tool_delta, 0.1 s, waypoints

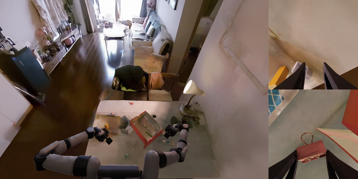R 366 1190 558, -18 98 4, -70 -15 70, 45. L -245 1071 447, 6 100 0, -63 4 -78, 28. Camera 1207, 1 71 71, 100 -2 0

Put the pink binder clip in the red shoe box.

R500501500501499500455 L462549498498499498501
